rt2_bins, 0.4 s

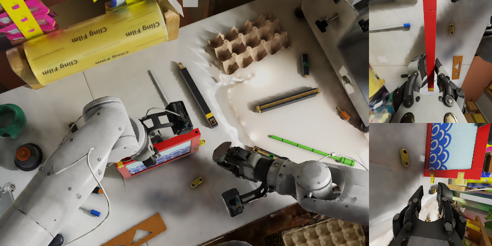R 377 -166 67, 65 60 -46, 53 8 84, 34. L 435 -19 152, 0 -26 -97, -100 2 0, 19. Camera 200 2 1063, 28 -12 -95, -39 -92 0

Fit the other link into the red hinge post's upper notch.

0 123 135 123 118 186 129 181 128 128 128 128 128 128 245
